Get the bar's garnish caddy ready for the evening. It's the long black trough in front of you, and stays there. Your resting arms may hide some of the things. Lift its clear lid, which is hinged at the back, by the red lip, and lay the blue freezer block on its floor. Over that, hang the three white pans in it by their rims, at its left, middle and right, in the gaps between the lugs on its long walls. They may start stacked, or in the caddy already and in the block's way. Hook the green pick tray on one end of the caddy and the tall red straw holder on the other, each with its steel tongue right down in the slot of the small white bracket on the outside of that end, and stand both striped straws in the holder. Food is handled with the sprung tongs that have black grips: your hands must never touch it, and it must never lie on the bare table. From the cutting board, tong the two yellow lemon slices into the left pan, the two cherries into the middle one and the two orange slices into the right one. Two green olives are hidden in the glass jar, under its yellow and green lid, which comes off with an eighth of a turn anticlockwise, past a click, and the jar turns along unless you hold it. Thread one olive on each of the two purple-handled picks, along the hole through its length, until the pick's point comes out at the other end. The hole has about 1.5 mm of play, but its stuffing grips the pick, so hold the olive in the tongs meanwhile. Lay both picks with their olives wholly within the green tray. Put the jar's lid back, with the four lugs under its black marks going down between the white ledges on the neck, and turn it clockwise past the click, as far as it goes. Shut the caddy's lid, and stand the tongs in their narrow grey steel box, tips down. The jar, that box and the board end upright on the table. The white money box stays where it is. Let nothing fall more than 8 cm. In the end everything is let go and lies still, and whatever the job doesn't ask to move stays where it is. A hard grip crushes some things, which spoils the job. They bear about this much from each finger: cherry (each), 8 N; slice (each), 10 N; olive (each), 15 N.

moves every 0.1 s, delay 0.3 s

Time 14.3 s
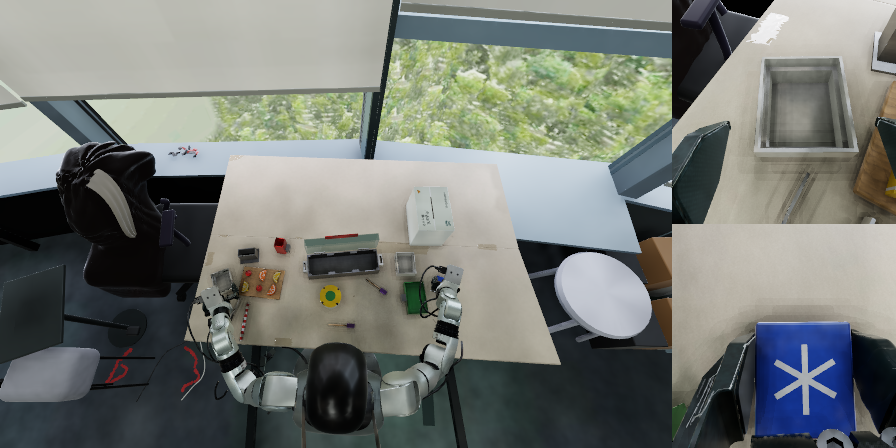C564 R592762318522578559594500465050e568722253 L398751309467551579592499539082e433734236

R492480506503499500490
R484469508505498500490
R473467511507496500490
R465473512507495501490
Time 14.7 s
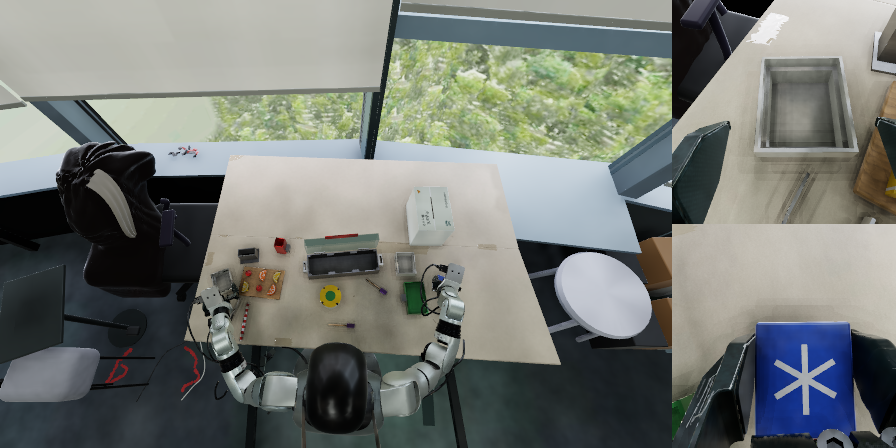C564 R591757317522579558594499465050e568722254 L398751309467551579592499539082e433734236

R464476513508495500490
R477482509506496500490e495502504
R476484508505497499490e495501505
R469484510505496499490
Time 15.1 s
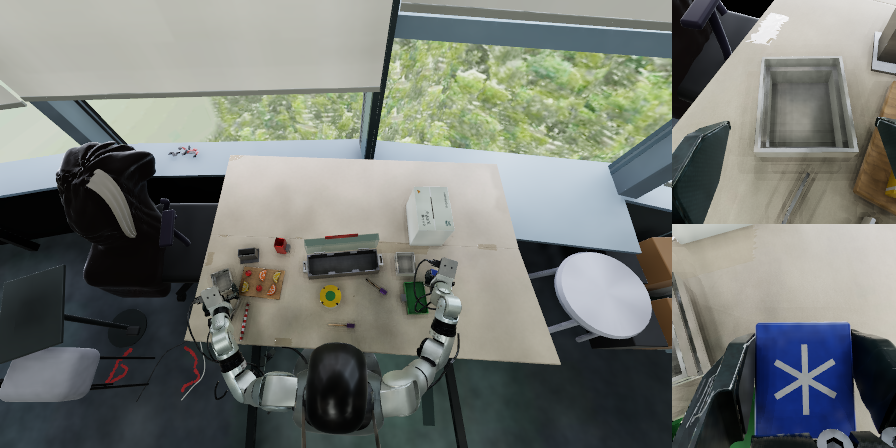C564 R581749321520575563595501469050e565723257 L398751309467551579592499539082e433734236

R458484512505495500490
R474487508504496500490
R475490506502497499490
R470491507501497498490
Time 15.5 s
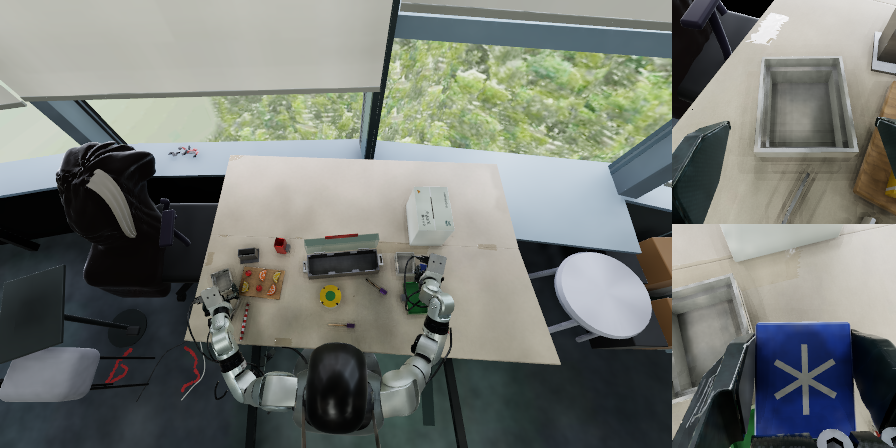C564 R572744325518571568596501473050e561724260 L398751309467551579592499539082e433734236

R459490510502496498490e481501513
R475492506502498498490e495498505
R472495506500498498490
R465496507499497498490
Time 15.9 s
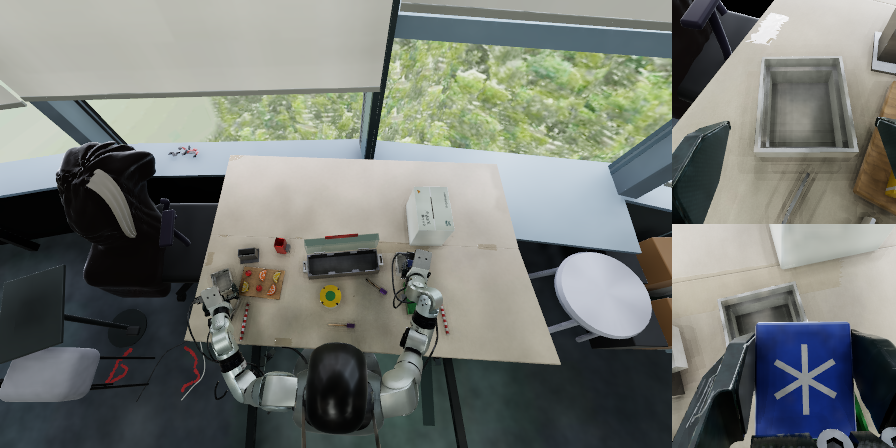C564 R561741327517570569597500477050e554726265 L398751309467551579592499539082e433734236

R456496508499496498490
R471498505499497498490
R471499505499497498490e494495506
R466499506499497498490e493493507
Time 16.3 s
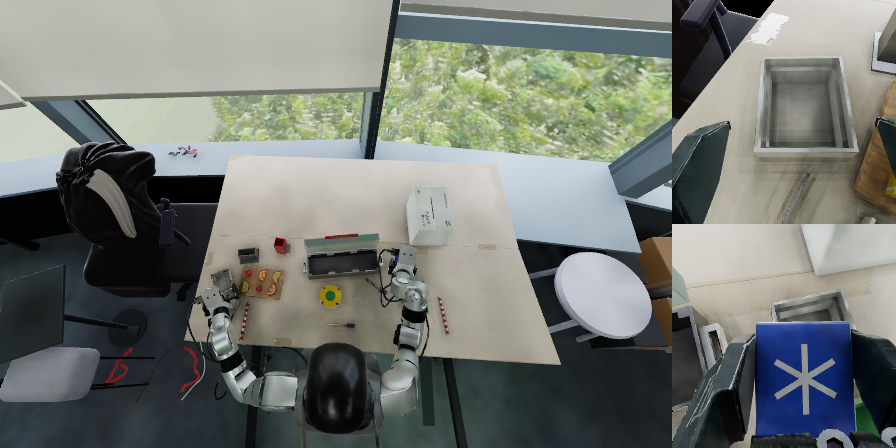C564 R550740330517570570598497479050e549726268 L398751309467551579592499539082e433734236

R454499507498495499490
R468499505499497500490
R469502504499496500490
R466503505499495500490
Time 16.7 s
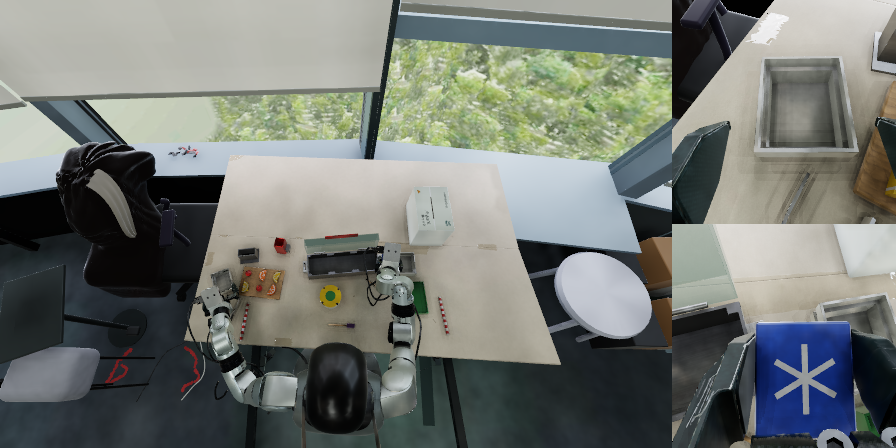C564 R540740332517570569598493483050e545725270 L398751309467551579592499539082e433734236

R458504506498494500490
R458506506497493501490
R458508505497492501490
R460509504498492502490
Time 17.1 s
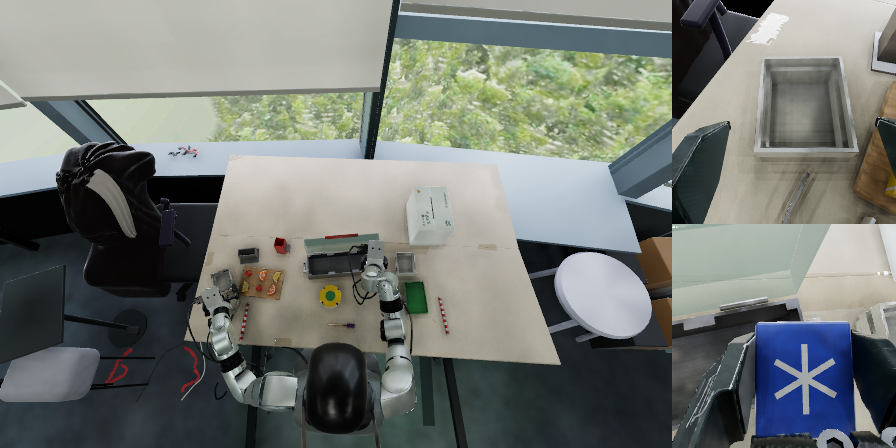C564 R528741334513572568599493488050e539723273 L398751309467551579592499539082e433734236

R471506503499494501490
R477505503499495502490
R478503503499495502490
R477504502499494503490
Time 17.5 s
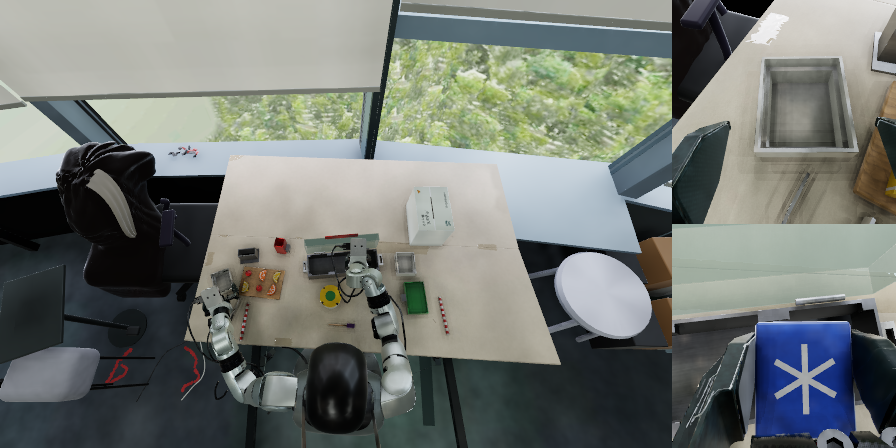C564 R515745335505575566600495498050e533721275 L398751309467551579592499539082e433734236

R480503502500495502490
R484501502500496502490
R485499502501497502490
R487499502501497502490
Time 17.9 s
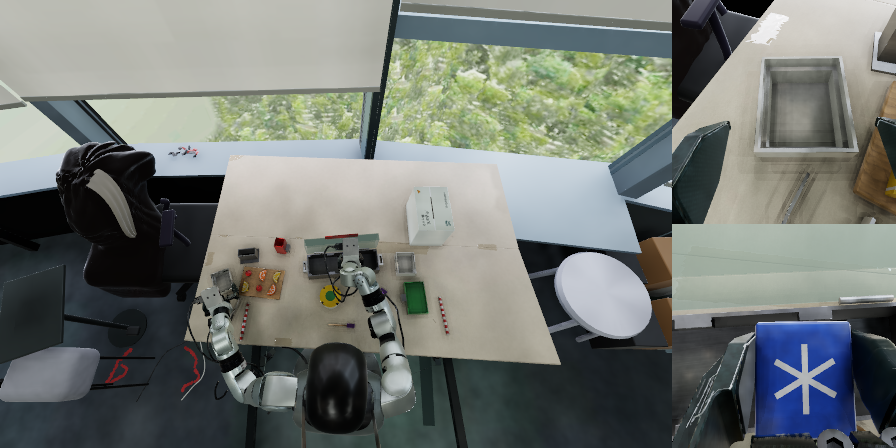C564 R508747336500577564600497504050e531719276 L398751309467551579592499539082e433734236

R487499502501497501490
R487499502501497501490
R487499502501497501490
R490497502
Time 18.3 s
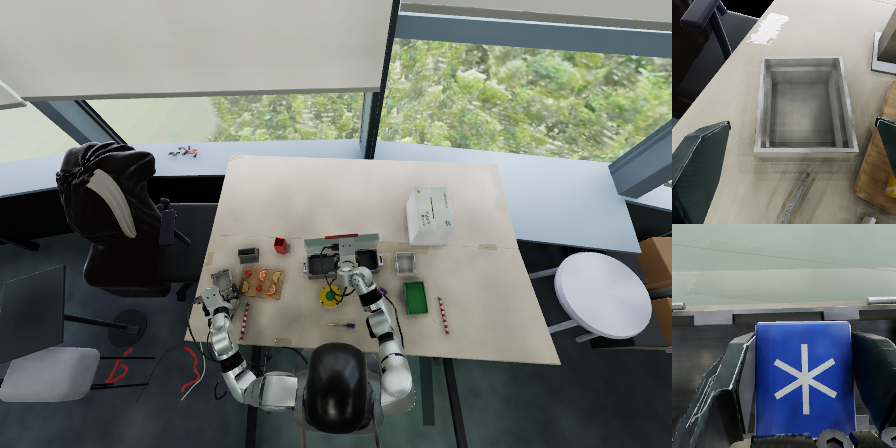C564 R505749336497578563600498507050e530719276 L398751309467551579592499539082e433734236

R493496502
R494495501
R495495501
R495495501
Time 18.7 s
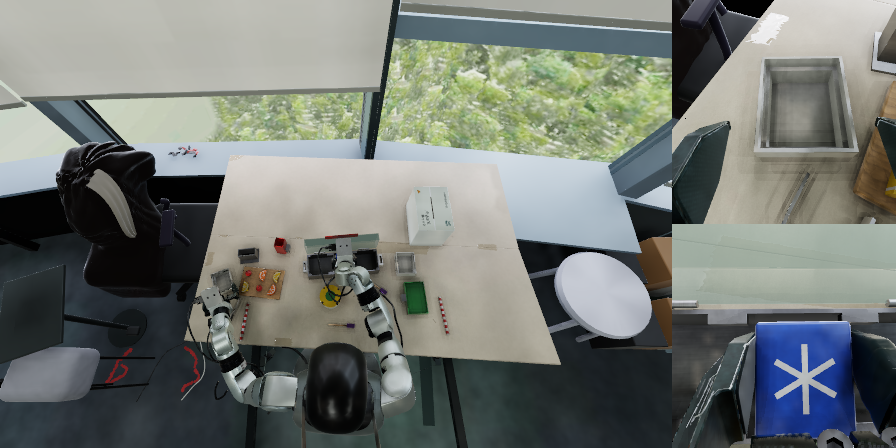C564 R503750337495578562600499509050e529718277 L398751309467551579592499539082e433734236

R495495501
R495495501
R497496501
R498498501
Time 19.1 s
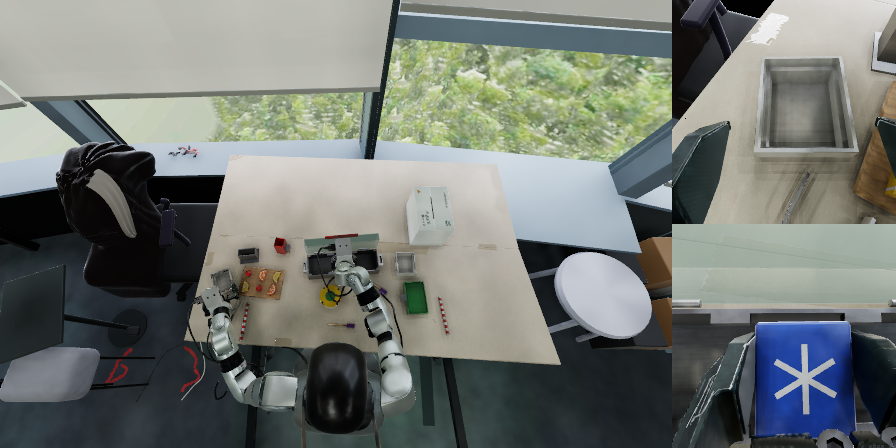C564 R502750337495578562600499510050e529718277 L398751309467551579592499539082e433734236

hold
hold
hold
hold
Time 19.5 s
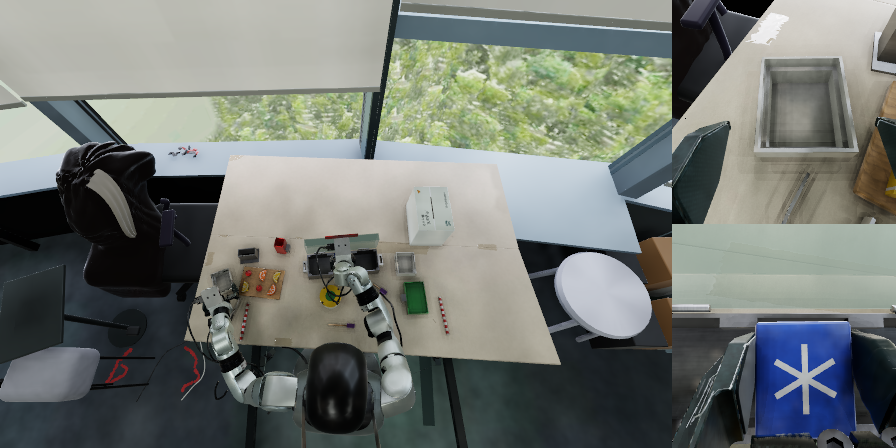C564 R501749337494577563599499510050e528717277 L398751309467551579592499539082e433734236

R502506500
R503511500500501501490
R504516501
R505518501
R504517501
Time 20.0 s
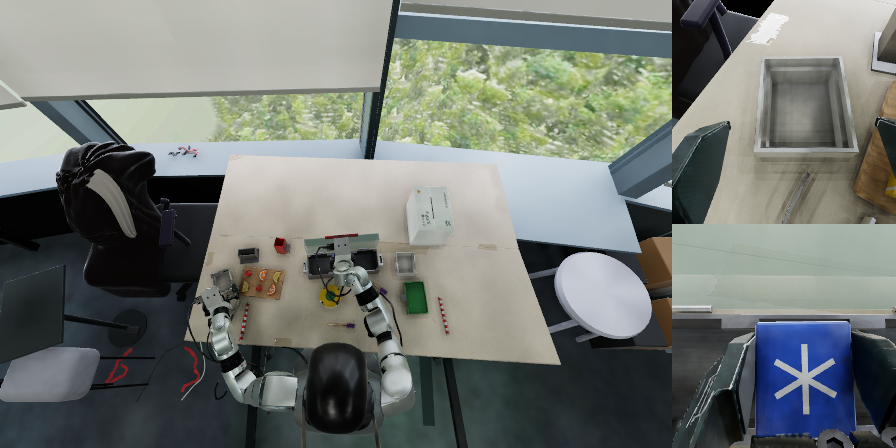C564 R501749337493577563599500510050e528718277 L398751309467551579592499539082e433734236

R503512500
R503510500
R502510500
R502512499
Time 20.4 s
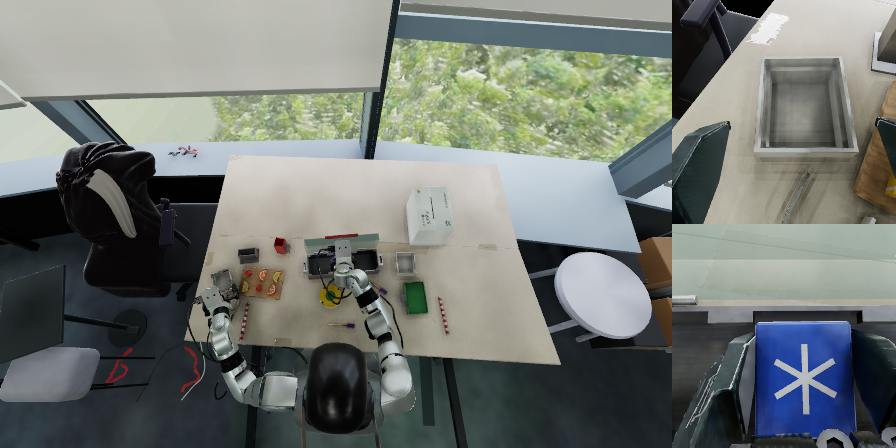C564 R501754337493577564600501510050e529719276 L398751309467551579592499539082e433734236

R502512499
R501512499
R501510499
R501508499
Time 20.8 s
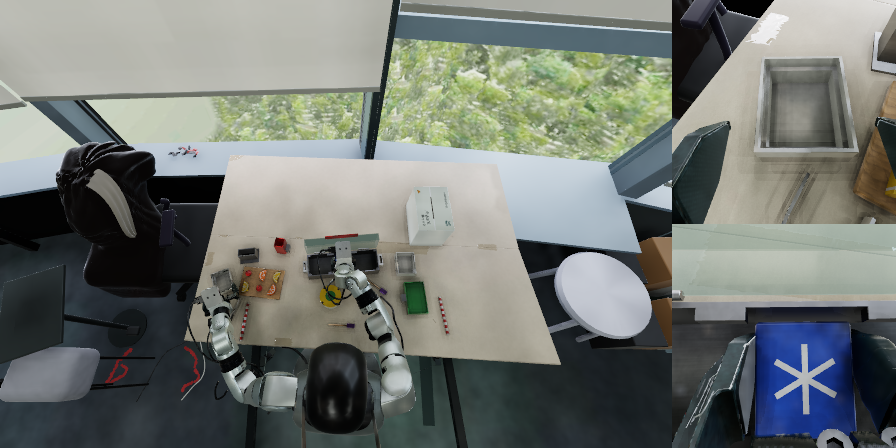C564 R502757337494577564600501509050e529720275 L398751309467551579592499539082e433734236

R501505499
R501504498
R501503498
R500503498
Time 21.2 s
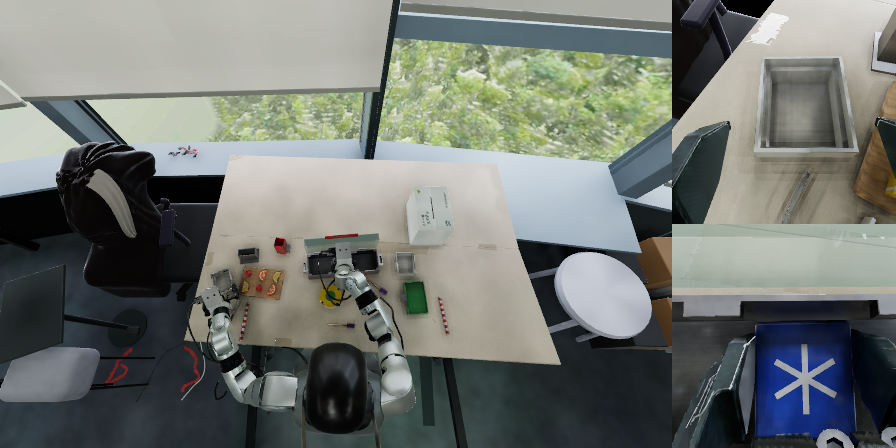C564 R502759337494577564600500509050e529721275 L398751309467551579592499539082e433734236

R500502499
hold
hold
hold
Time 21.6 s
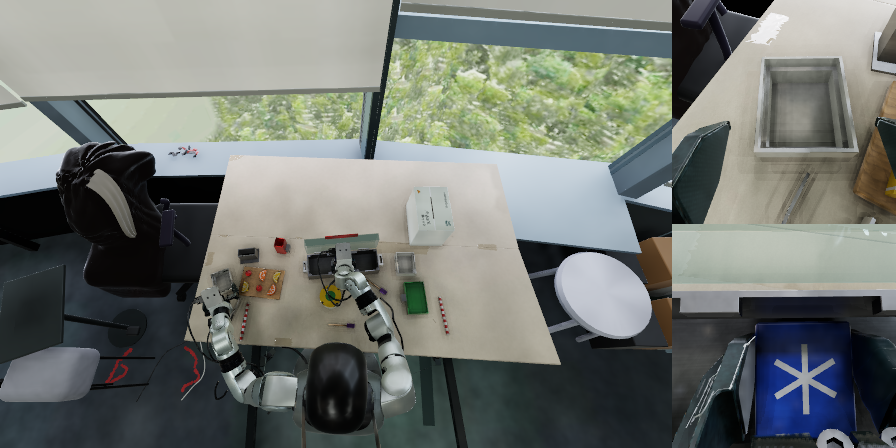C564 R502760337494577564600501509050e529721275 L398751309467551579592499539082e433734236

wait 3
R500500500500500500514
R500500500500500500508
hold
hold
